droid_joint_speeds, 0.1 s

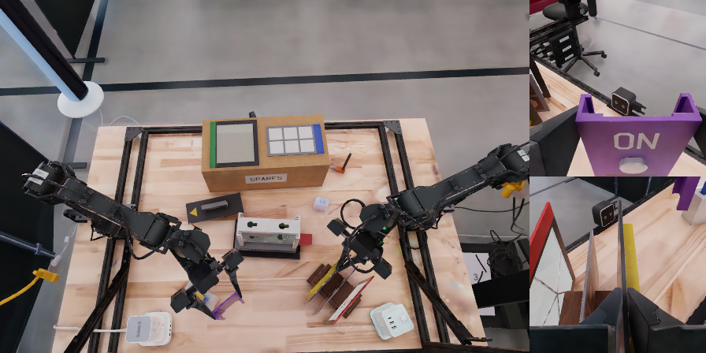R joints 19 56 29 -7 -20 -13, -155 -188 155, -57 62 -54, 73 68 0, 3. L joints -24 83 51 2 26 13, -239 104 207, -72 -54 -43, -60 80 0, 71. Camera -291 9 1034, 41 -1 -91, -3 -100 -1

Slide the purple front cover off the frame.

[0.00, 0.00, 0.00, 0.00, 0.00, 0.00, 1.00, -0.06, 0.10, -0.07, 0.14, 0.13, 0.01, 0.62]
